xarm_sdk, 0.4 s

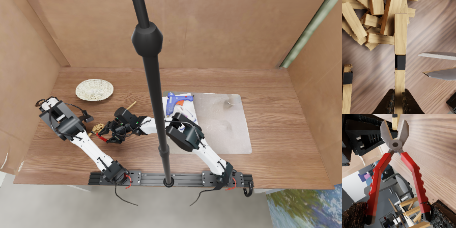R 183 341 112, -22 87 -44, -27 -48 -83, 58. L 213 472 48, -27 -40 -88, -48 -74 48, 7. Camera -173 -12 991, 49 2 -87, 1 -100 -1
right.set_servo_cartesian([182.7, 341.2, 111.8, -117.6, 19.7, 4.0])
right.set_gripper_position(541)
left.set_servo_cartesian([213.4, 472.3, 48.2, 151.4, 0.5, -33.4])
left.set_gripper_position(70)

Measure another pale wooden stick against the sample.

right.set_servo_cartesian([186.8, 346.1, 106.3, -117.7, 19.7, 3.9])
right.set_gripper_position(519)
left.set_servo_cartesian([213.3, 472.2, 48.1, 151.3, 0.5, -33.5])
left.set_gripper_position(0)
